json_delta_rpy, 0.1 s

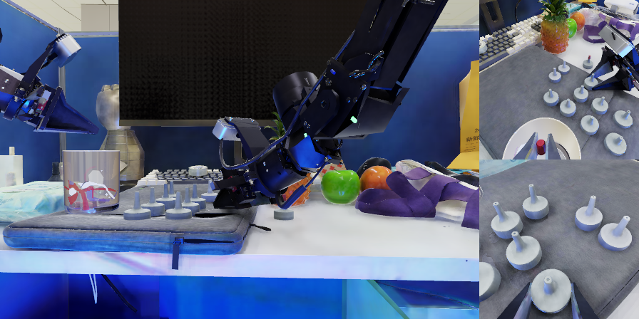R 495 1 33, 59 63 -50, 73 -69 -1, 32. L 482 201 145, 52 -76 -40, -82 -58 3, 9. Camera -25 -14 116, 100 -1 -3, -1 -100 0

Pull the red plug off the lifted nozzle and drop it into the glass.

{"right": {"position": {"x": -0.4, "y": 0.1, "z": 0.1}, "grip": 0.00}, "left": {"position": {"x": -0.3, "y": -0.7, "z": 0.8}, "rotation": {"roll": -0.2, "pitch": -0.1, "yaw": -0.1}, "grip": 0.00}}
